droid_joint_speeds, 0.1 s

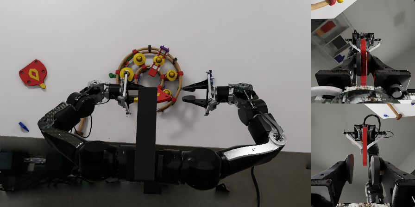R joints 35 55 -66 80 -11 22 69, 255 -103 219, -5 100 -5, -83 -7 -56, 30. L joints -32 -43 66 84 5 -18 -53, 254 24 198, 7 -100 5, 83 9 55, 10. Camera 10 -17 1560, 15 1 -99, 7 -100 0

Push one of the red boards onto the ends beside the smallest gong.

[-0.02, -0.14, 0.01, 0.20, 0.07, 0.05, -0.35, 0.63, 0.00, 0.00, 0.00, 0.00, 0.00, 0.00, 0.00, 1.00]
